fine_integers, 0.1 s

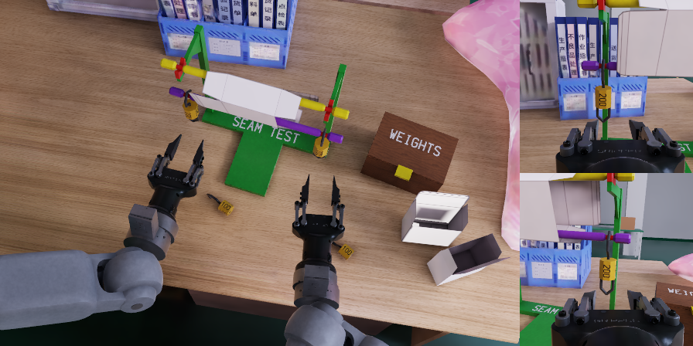R 516 -30 152, 98 11 -15, 12 -99 5, 43. L 541 230 152, 98 -4 -22, -4 -100 2, 44. Camera 92 -6 1163, 38 8 -92, 21 -98 0
51600,-3014,15162,-23464,-1834,-20190,4340,54112,22952,15248,24195,-330,19423,4371

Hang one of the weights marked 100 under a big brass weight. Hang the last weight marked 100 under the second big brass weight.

50862,-3883,14998,-24086,-2620,-19014,4365,53402,22051,14800,25388,137,17975,4410
